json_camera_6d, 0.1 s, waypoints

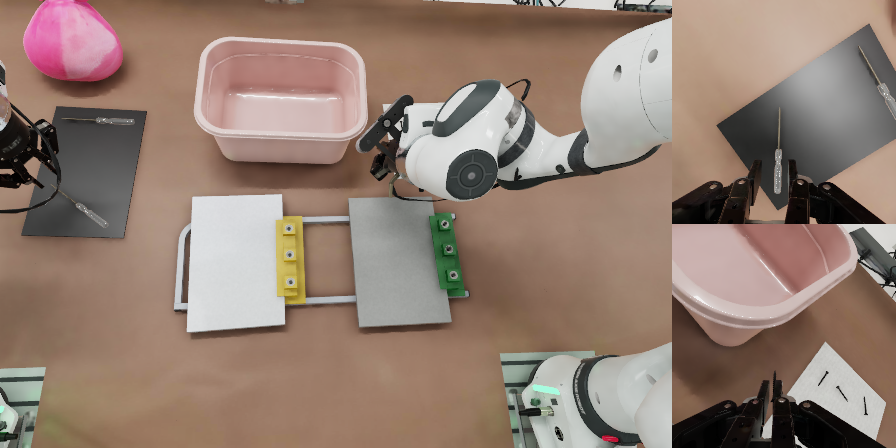R 102 -156 911, -22 -25 94, 68 -73 -3, 5. L -516 -87 782, -10 37 93, 56 -75 35, 27. Camera 859, 10 -37 -92
{"right": {"position": [0.102, -0.156, 0.911], "rotation": [-0.693, -0.637, -0.337, 0.685, -0.728, -0.034], "gripper": 0.005}, "left": {"position": [-0.516, -0.087, 0.782], "rotation": [-0.822, -0.554, 0.133, 0.562, -0.747, 0.354], "gripper": 0.027}}

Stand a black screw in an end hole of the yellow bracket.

{"right": {"position": [0.082, -0.127, 0.872], "rotation": [-0.955, -0.173, -0.239, 0.239, -0.929, -0.284], "gripper": 0.000}, "left": {"position": [-0.516, -0.087, 0.782], "rotation": [-0.827, -0.547, 0.128, 0.553, -0.754, 0.355], "gripper": 0.027}}
